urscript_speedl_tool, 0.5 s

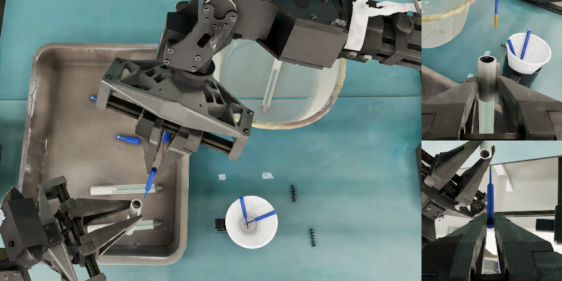R -61 503 109, -32 83 -46, 93 17 -33, 5. L -109 635 68, 85 33 40, 45 -11 -88, 17. Camera 812, 0 97 26, 100 0 0

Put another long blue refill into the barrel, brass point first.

speedl(in_tool([0.002, -0.003, 0.009, 0.00, -0.02, 0.00]), a=5) # right
rq_move(255) # right
speedl(in_tool([0.000, 0.000, 0.000, 0.00, 0.00, 0.00]), a=5) # left
rq_move(255) # left
